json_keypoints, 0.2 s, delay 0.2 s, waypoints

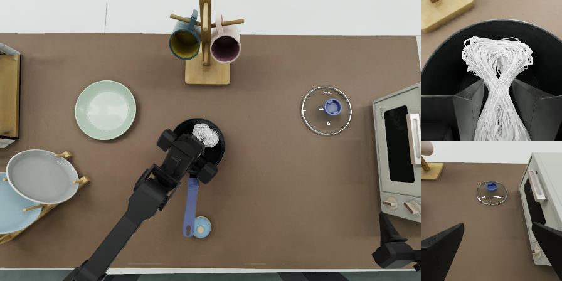R 355 -411 270, 76 1 -65, 2 -100 0, 86. L 527 37 62, 52 -37 -77, -63 -77 -6, 34. Camera 465 -2 749, 11 0 -99, 0 -100 0
{"right": {"points": [263.7, -412.6, 348.5, 353.9, -358.2, 270.4, 355.7, -464.0, 270.4]}, "left": {"points": [464.3, 81.9, 154.4, 510.1, 16.6, 60.8, 544.1, 58.2, 63.8]}}

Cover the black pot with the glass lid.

{"right": {"points": [263.8, -412.6, 348.8, 354.1, -358.2, 270.7, 355.8, -464.2, 270.8]}, "left": {"points": [464.8, 81.7, 153.6, 507.5, 13.6, 59.3, 546.4, 61.4, 62.6]}}
